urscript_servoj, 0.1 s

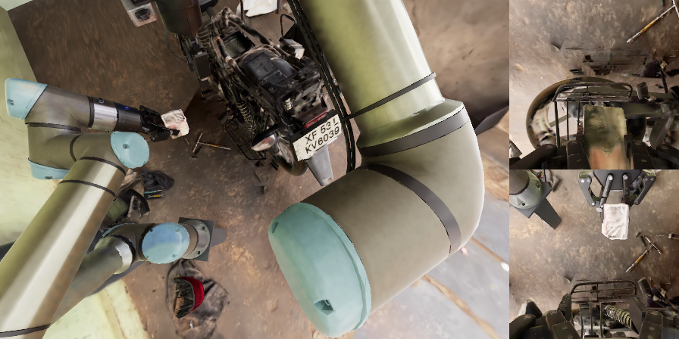R joints 125 -64 42 -67 -84 89, 434 206 899, -6 10 -99, 80 60 1, 66. L joints 97 -115 130 -126 -119 53, 371 349 737, 38 -44 -82, 77 64 1, 38. Camera 77 3 1220, 32 8 -94, 11 -99 -5
servoj([2.1815, -1.1201, 0.7251, -1.1769, -1.4576, 1.5478]) # right
rq_move(64) # right
servoj([1.6952, -2.0152, 2.2639, -2.1987, -2.0821, 0.9210]) # left
rq_move(143) # left

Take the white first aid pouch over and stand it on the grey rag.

servoj([2.1664, -1.1254, 0.7098, -1.1562, -1.4581, 1.5319]) # right
rq_move(63) # right
servoj([1.8545, -1.9717, 2.3353, -2.2742, -2.0829, 1.0089]) # left
rq_move(254) # left
